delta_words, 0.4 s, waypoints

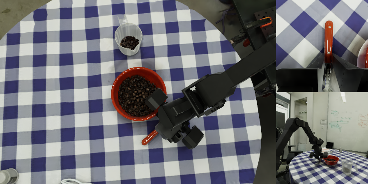R 71 886 105, -41 88 -25, -69 -12 71, 11. Camera 903, 0 97 23, 100 0 0

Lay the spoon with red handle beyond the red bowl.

R left 23 up 68 near 3 ccw 2 tipleft 4 close 11
